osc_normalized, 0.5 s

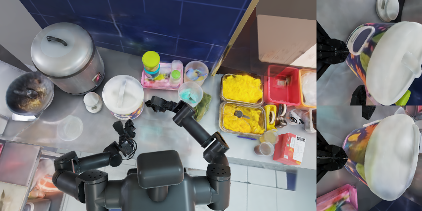R 524 49 118, 34 66 -67, 93 -32 15, 0. L 403 171 109, 74 0 -68, 26 -92 29, 0. Camera 67 3 1452, 31 -2 -95, -3 -100 1

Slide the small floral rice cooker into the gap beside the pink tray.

[-0.107, 0.021, -0.151, 0.038, 0.071, -0.142, 1.00, -0.013, 0.068, -0.129, 0.072, -0.009, -0.116, 1.00]
